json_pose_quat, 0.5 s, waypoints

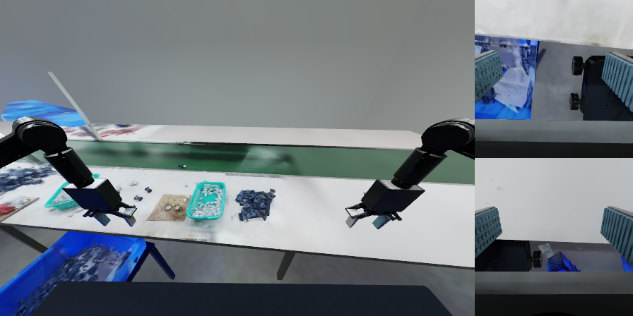R 377 -441 92, 2 1 -100, -4 -100 -1, 84. L 375 434 98, 3 2 -100, 0 -100 -2, 84. Base. Camera 100 0 559, 84 1 -54, 1 -100 -1
{"right": {"position": [0.377, -0.441, 0.092], "rotation": [0.004, -1.000, 0.018, -0.008], "gripper": 0.084}, "left": {"position": [0.375, 0.434, 0.098], "rotation": [0.011, -1.000, 0.002, -0.013], "gripper": 0.084}, "base": [0.000, 0.000, 0.000]}

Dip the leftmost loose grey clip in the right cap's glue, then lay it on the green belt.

{"base": [0.022, -0.010, -0.037]}
